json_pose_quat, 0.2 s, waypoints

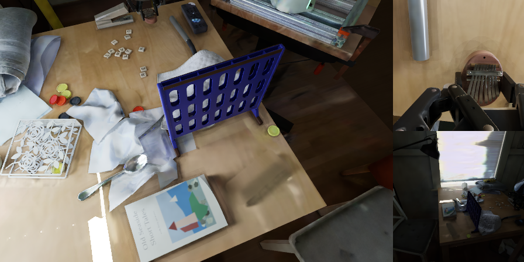R 385 -388 38, -2 1 -100, 89 -45 -2, 51. Camera 899 184 535, -38 -27 -88, -57 82 0
{"arm": {"position": [0.385, -0.388, 0.038], "rotation": [0.009, -0.853, -0.522, 0.004], "gripper": 0.051}}

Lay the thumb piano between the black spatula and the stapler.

{"arm": {"position": [0.387, -0.384, 0.018], "rotation": [0.000, -0.849, -0.529, -0.001], "gripper": 0.012}}
